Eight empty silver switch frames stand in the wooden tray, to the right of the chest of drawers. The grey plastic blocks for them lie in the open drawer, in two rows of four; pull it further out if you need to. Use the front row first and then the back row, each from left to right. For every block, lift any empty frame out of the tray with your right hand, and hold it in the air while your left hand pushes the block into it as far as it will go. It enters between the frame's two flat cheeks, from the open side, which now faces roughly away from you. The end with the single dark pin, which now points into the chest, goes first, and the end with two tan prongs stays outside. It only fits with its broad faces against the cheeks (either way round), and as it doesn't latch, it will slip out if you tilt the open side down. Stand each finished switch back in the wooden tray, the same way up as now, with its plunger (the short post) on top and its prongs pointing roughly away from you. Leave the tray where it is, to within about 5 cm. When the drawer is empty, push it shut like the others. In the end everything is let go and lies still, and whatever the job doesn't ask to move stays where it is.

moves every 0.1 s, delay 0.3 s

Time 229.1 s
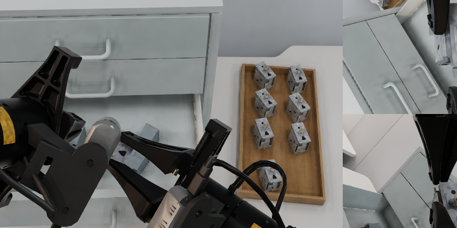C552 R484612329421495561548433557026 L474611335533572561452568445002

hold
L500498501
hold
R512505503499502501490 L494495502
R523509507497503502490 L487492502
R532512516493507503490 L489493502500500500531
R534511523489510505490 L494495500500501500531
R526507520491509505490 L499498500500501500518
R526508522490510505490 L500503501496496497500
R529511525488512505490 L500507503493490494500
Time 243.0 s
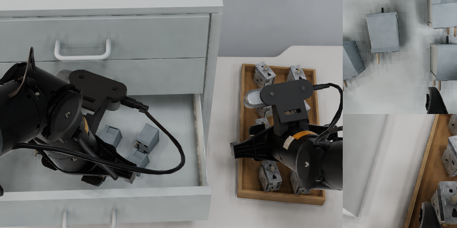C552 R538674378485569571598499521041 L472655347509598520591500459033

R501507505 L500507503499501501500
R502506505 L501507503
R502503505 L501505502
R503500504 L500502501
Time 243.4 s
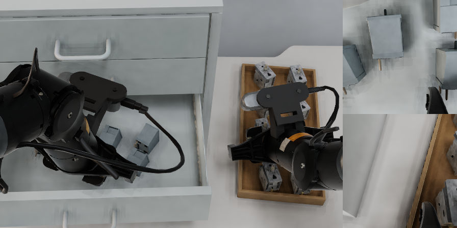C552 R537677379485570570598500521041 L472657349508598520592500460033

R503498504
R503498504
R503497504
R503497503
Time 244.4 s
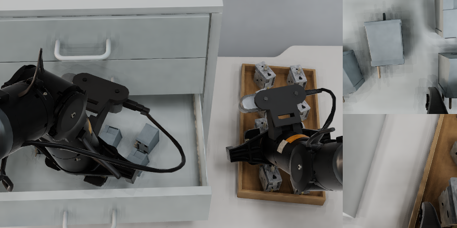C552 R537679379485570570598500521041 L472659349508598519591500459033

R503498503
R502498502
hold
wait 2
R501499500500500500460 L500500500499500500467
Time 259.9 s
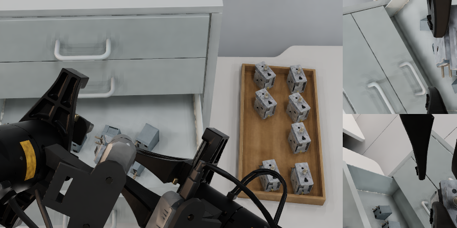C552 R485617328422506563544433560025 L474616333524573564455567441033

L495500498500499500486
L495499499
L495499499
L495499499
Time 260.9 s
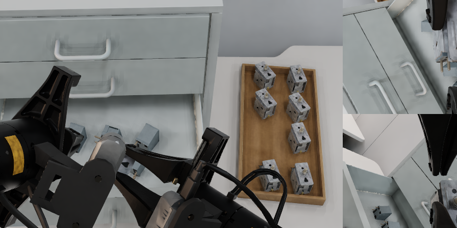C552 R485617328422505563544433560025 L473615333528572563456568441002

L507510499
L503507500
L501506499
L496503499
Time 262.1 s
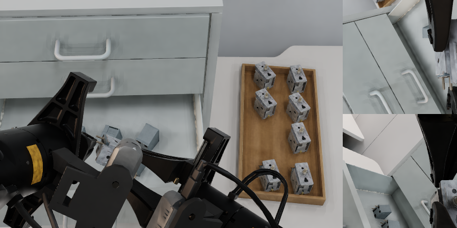C552 R485617328423506563544433560025 L476617333528572564456568442002

L492500498
L493501498
L493501498
L493501498
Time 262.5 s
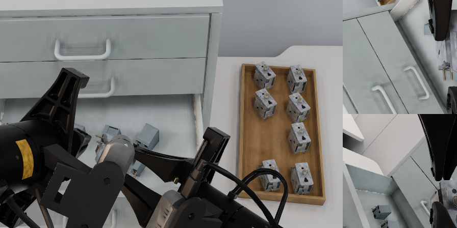C552 R485617328423505563544433560025 L475616333528572564456569442002

L493500497
L493501497
L494501498
L494502498
L494501498
L495502498
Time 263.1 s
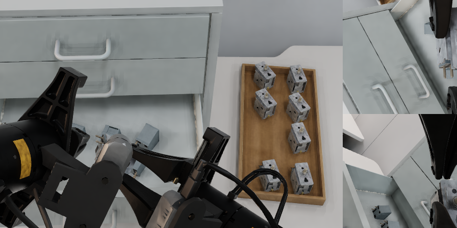C552 R485617328423505563544433560025 L475615333528571564456569442002

L495502498
L495502498
L495502498
L495501498
L495501498
L496501499
L497500499
L498500499
L498500499
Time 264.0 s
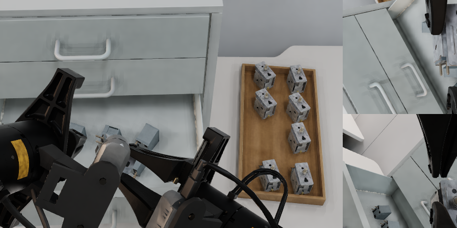C552 R485617328423505563544433560025 L474616333527572564456568442002

hold
hold
hold
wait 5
R512504505499502501490 L494497500
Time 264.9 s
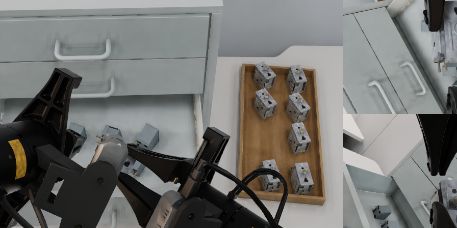C552 R485617328423505563544433560025 L473615333527572564456568441002

R525508509497504501490 L487494501
R534510518494509501490 L489494501500500500531
R537510525491512500490 L494497500500501500531
R530507523491511500490 L499499500500501500518
R531510525488513501490 L502502502496496497500
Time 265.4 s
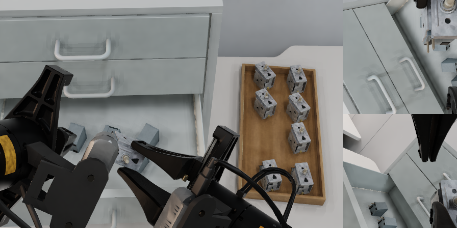C552 R489617330424505565547434559025 L471614333527572564456568441009

R533512528487515501490 L505505505493491494500
R530510527488514502490 L506505506493489492500
R531511528487514503490 L508507508492487491500
R533512528486515503490 L509508509491486490500
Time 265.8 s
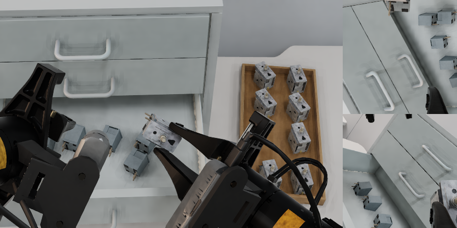C552 R499619337433510573554440558025 L470614333527573563458567439032

R528511524488513503490 L508506508492488492500
R529514524487513504490 L509507508491486491500
R530516526486514505490 L510508508490485490500
R525516522488512504490 L508507508492487492500
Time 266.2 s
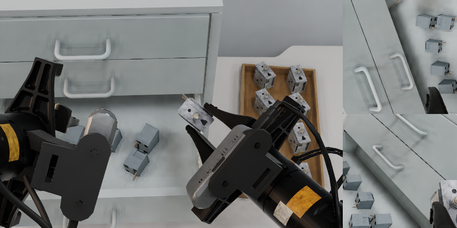C552 R507621345443517580564447556025 L471616334525576560470565430032

R525522522486513504490 L509508508492487492500
R527528524484514504490 L509509508491485491500
R523525520486512504490 L508508507492487492500
R522528520485512505490 L509509507492486492500
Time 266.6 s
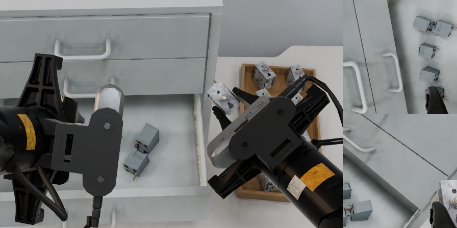C552 R515623353454523585574457552025 L473619336523580556487559421032

R523532522485513505490 L510509507491485492500
R520528519487511504490 L509508507493487493500
R520532518486511505490 L508509506492487493500
R519536519485512506490 L509510507492486492500
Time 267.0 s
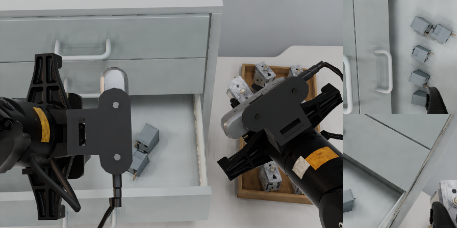C552 R523630360465533587583469546025 L475622338521583552505552415032

R517534518486511506490 L509509506493487493500
R517538517486511506490 L509509506493486493500
R516541517485511506490 L509509506492485493500
R515541516486511505490 L509509506492486494500
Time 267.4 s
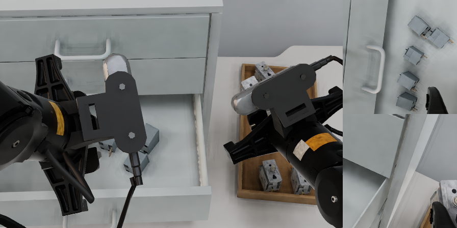C552 R528638367473543586590480538025 L477624339520586547522543413032

R515544514486511505490 L509509506493486494500
R515546513486511506490 L509510506493486494500
R514548513486511506490 L509510506493486494500
R511536508489508504490 L508507504495490496500
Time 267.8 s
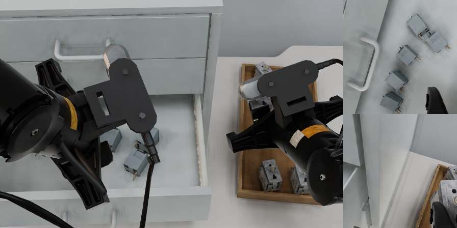C552 R532647372479551583594489531025 L478627340518588544536535414032

R507522503493504502490 L509509504494487495500
R505511499496502501490 L511512505492484494500
R503507499497501501490 L513515505490480492500
R503507498 L514517505489479492500
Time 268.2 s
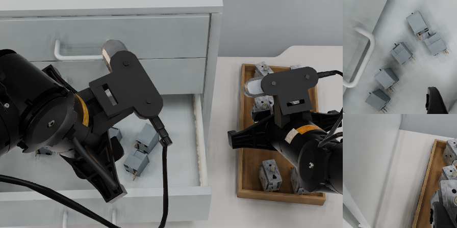C552 R536660376485560578598498520025 L480630341517590540551527418032

R503507498 L514517504489478493500
R503507498 L514517504489478493500
R503507498 L514519504490479494500
R503507498 L513521504490480495500
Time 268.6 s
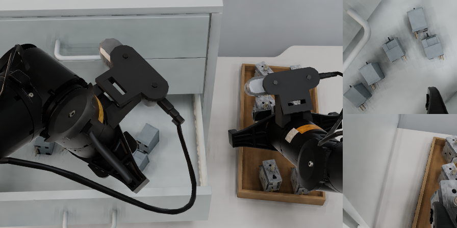C552 R536661377485561578598500519025 L482634343515593533569514429032

R503507498 L511516503493487497500
R503507498 L508515503495492499500
R503506498 L506513504497496500500
R502505499 L506513505498498500500
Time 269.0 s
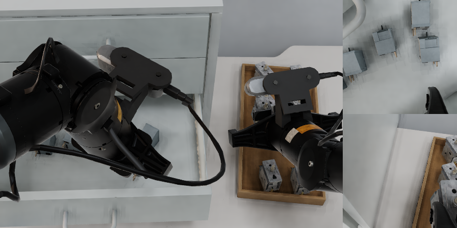C552 R536661377485561578598500519025 L485640344514595527583504444032

R501503499 L505512505498498500500
L505511506
L504510506499498500500
L504510506
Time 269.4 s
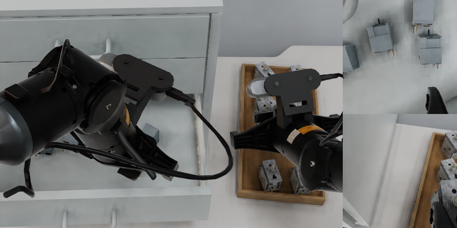C552 R537662376485562577598500519025 L486645344512597523586501449032

L505510507499498500500
L505507507
L504504506
L503501504
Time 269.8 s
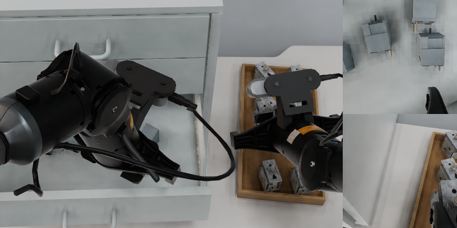C552 R537662376485562577598500519025 L486647345511597521587501450032

L503501504
L503501504
L503501504
L503501504
L503501504
L502501503
L501501502
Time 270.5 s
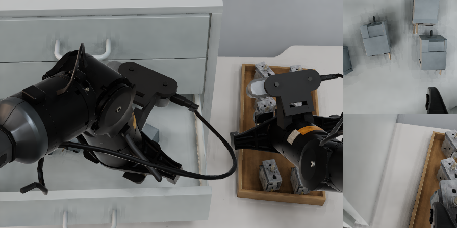C552 R537663376485562577598500519025 L487649345510597520587501451033

hold
hold
hold
hold
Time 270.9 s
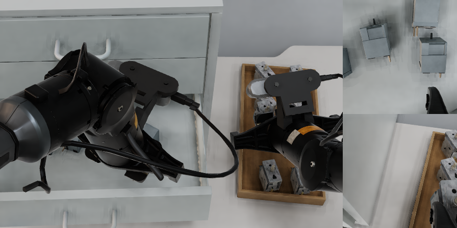C552 R537663376485562577598500519025 L487649346510597520587501451033

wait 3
R500513502496500499490
R500526504492500498490
R500531506491500498490
R500529506492501498490
R500521506495501499490
R500515505
R500510505
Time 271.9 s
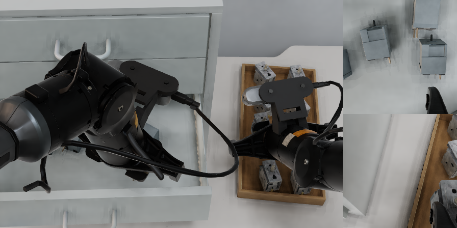C552 R537671376486569571598500519025 L487649346511597521587501451033

R499507505
R499502506
R499498506
R500498504
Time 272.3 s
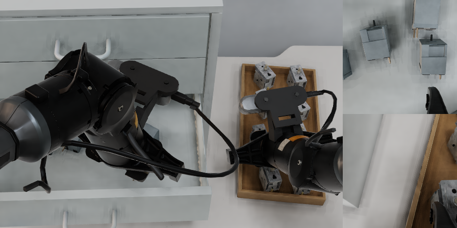C552 R537678376487573567598500519025 L487649346511597521587501451033

R500498504
R500498503501500500517
R500498504501500500517
R500498504501500500514
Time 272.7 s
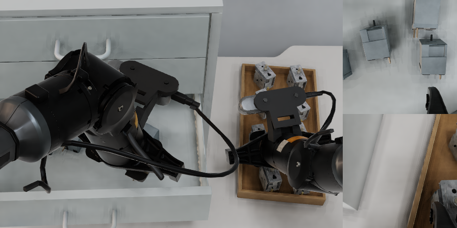C552 R537679377487572568598500519025 L487649346511597521587501451033

R499498503
R499498503
R499498503
R499498503
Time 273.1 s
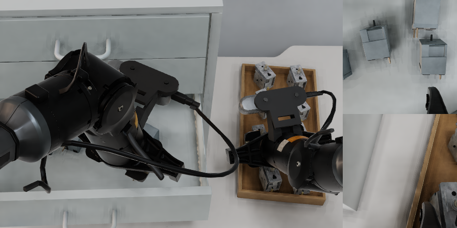C552 R537678377487572568598500519041 L487649346511597521587501451033

R499498503
R503483495504500501500
R508468487507500501500
R519466487509500501500
R525471492510501501500
R526481496508501501500
R523488497506500501500
R518492498504499501500
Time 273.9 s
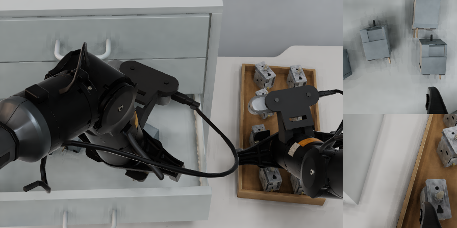C552 R540671374487568572598499519041 L487649346511597521587501451033

R515493498503499502500
R512494498503499502500
R510494499
R509495499
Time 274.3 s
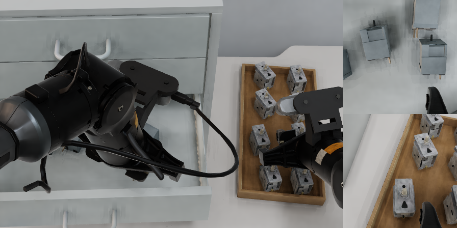C552 R548669373487565575598499518041 L487649346511597521587501451033

R508495499
R508495498
R507495498
R504495499
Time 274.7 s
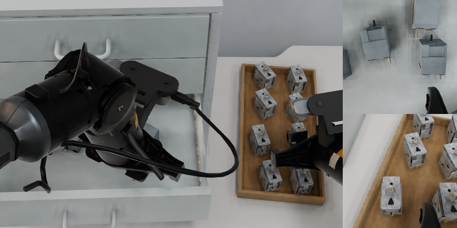C552 R551669372486564576598500519041 L487649346511597521587501451033

R502494500
R500495500
R500495500
R500495500
